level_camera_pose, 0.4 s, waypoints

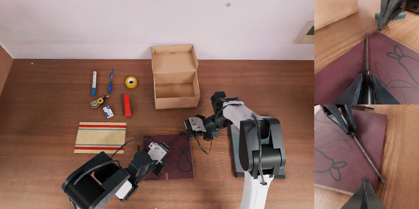R 109 886 315, -74 65 -18, -26 -2 97, 0. L 11 895 254, 60 48 64, 73 0 -69, 13. Camera 921, -2 89 46, 100 2 0
R527721329426565482474498597000 L503724314560548564573500431013

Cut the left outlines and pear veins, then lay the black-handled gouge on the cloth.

R528723330425564481475500597000 L492704300548571552573501432000
